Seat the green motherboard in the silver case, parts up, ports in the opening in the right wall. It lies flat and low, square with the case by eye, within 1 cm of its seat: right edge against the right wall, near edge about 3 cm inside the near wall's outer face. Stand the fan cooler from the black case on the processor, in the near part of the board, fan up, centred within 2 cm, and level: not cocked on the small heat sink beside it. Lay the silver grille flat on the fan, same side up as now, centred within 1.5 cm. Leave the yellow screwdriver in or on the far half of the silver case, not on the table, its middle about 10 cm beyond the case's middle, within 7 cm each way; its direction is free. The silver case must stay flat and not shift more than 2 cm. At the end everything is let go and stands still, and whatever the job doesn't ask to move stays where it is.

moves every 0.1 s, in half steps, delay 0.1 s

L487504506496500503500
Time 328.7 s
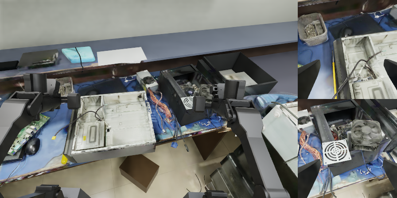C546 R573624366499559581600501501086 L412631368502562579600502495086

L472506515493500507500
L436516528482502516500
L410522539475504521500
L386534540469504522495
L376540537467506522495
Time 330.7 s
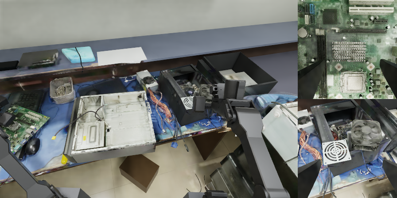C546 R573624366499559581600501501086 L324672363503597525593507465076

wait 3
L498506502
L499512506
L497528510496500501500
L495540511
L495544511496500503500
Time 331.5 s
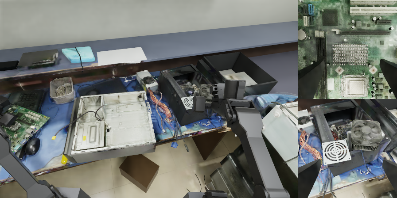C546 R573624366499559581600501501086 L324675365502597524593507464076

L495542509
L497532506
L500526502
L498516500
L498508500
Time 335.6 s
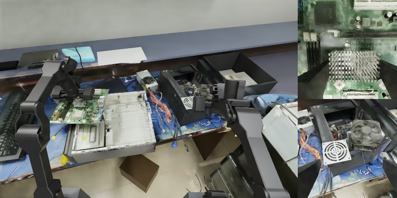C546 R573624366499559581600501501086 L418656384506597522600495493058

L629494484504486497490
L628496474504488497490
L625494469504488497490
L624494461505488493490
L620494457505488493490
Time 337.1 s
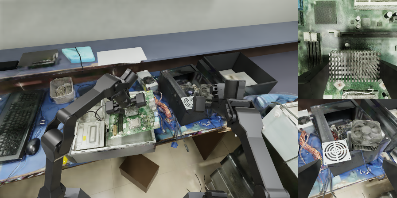C546 R573624366499559581600501501086 L483657372525592529596472506058

L502494500
L502496502
hold
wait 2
L500506500
L498512500502500498490
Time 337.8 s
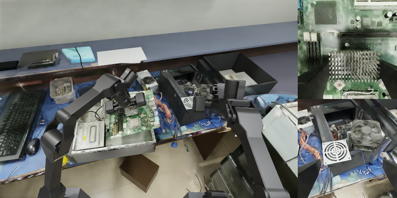C546 R573624366499559581600501501086 L483656373526592530596471506058

L494532499501500494490
L492546501501502492490
L488554500501502492490
L484556500503502492490
L484556500503502494490
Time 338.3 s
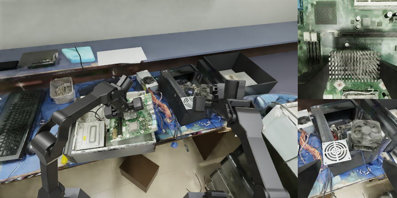C546 R573624366499559581600501501086 L481666373531590531594466505058

L482552500501502494490
L482542498
L482536498
L480528499
L480522498
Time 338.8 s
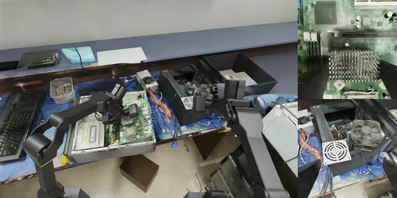C546 R573624366499559581600501501086 L476677372534589531593463504058

L480514498
L482512496500502502490
L490516497499502510490
L496520500498500516490
L504522500498500520490
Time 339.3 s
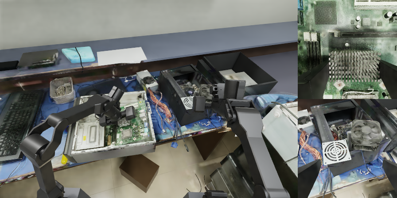C546 R573624366499559581600501501086 L472681372531590531594466503058

L506526503497498524490
L508526501497498524490
L506526499495498524490
L504524499495498524490
L502522500497498522490
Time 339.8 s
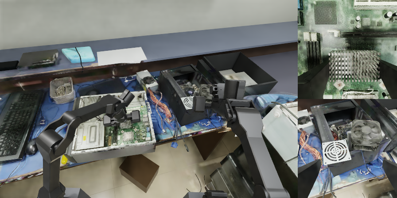C546 R573624366499559581600501501086 L473686372513595529599485504058

L504518499498496518490
L506514499498496514490
L506510497499496508490
L508506497500496504490
L509506495498494504490
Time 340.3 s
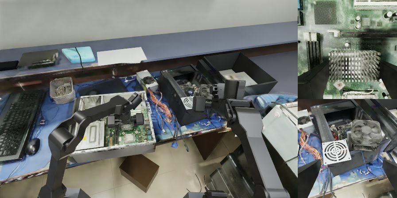C546 R573624366499559581600501501086 L475689371501596527600497507058

L508504497500494504490
L508504497
L508504499
L508506499
L506508497498498502490
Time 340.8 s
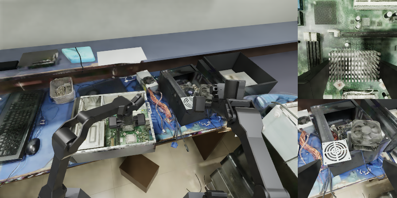C546 R573624366499559581600501501086 L476690371497596527599500511058

L506506499
L506506499
L504506499
L504506499
L504504499
L504504499
L504504499
L504504499
L504504499
L504504499
L504506499
L504506499
L504506499
L504504499
L504504499
L504504499500502498518
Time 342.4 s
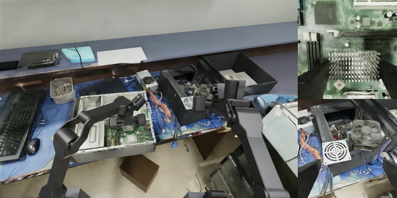C546 R573624366499559581600500501086 L476690371496596527599501512058

L504504499500502500518
L504506499500502500517
L502504498
L494506499
hold
